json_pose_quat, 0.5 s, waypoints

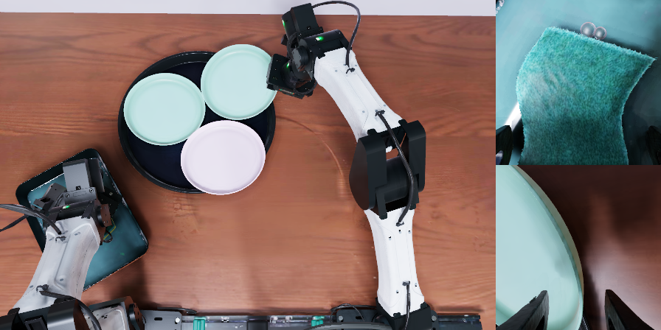R 518 -45 58, 24 29 -93, -13 -94 -32, 37. L 215 354 31, 19 37 -91, 90 -43 1, 88. Camera 25 41 893, 34 -2 -94, 0 -100 2
{"right": {"position": [0.518, -0.045, 0.058], "rotation": [0.155, -0.978, 0.085, -0.109], "gripper": 0.037}, "left": {"position": [0.215, 0.354, 0.031], "rotation": [0.107, -0.826, -0.522, -0.183], "gripper": 0.088}}

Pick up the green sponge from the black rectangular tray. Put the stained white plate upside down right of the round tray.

{"right": {"position": [0.528, -0.039, 0.055], "rotation": [0.159, -0.976, 0.086, -0.122], "gripper": 0.000}, "left": {"position": [0.213, 0.359, 0.013], "rotation": [0.109, -0.831, -0.518, -0.172], "gripper": 0.047}}
